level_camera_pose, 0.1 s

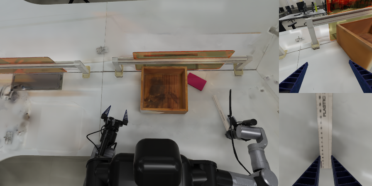R 515 1392 56, -3 100 9, 95 0 32, 27. L -216 1259 205, 24 22 95, 96 7 -26, 103. Camera 1406, -6 97 24, 100 6 0
R629848264497600509595500532027 L446815301524522595596507474103

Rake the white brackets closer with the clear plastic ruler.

R623847265494597522597500524000 L450810298537521590590514460095
